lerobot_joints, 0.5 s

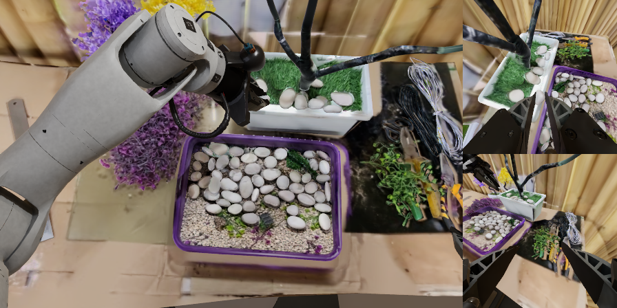R joints -124 -78 153 -120 0 28 82, 255 -409 175, 75 31 -59, 38 -93 0, 82. L joints 36 -70 -34 -80 -13 52 -53, 490 -86 163, 14 -59 -80, -97 -23 0, 19. Camera 110 -20 827, 38 -1 -92, -2 -100 0
{"right_j1.pos": -123.9, "right_j2.pos": -77.5, "right_j3.pos": 153.3, "right_j4.pos": -120.0, "right_j5.pos": -0.2, "right_j6.pos": 28.1, "right_j7.pos": 81.6, "right_grip.pos": 100, "left_j1.pos": 36.1, "left_j2.pos": -70.3, "left_j3.pos": -33.6, "left_j4.pos": -79.6, "left_j5.pos": -13.0, "left_j6.pos": 51.8, "left_j7.pos": -52.9, "left_grip.pos": 23}

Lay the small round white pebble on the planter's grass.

{"right_j1.pos": -123.9, "right_j2.pos": -77.5, "right_j3.pos": 153.3, "right_j4.pos": -120.0, "right_j5.pos": -0.2, "right_j6.pos": 28.1, "right_j7.pos": 81.6, "right_grip.pos": 100, "left_j1.pos": 35.2, "left_j2.pos": -73.3, "left_j3.pos": -32.7, "left_j4.pos": -73.2, "left_j5.pos": -12.0, "left_j6.pos": 48.4, "left_j7.pos": -52.8, "left_grip.pos": 15}
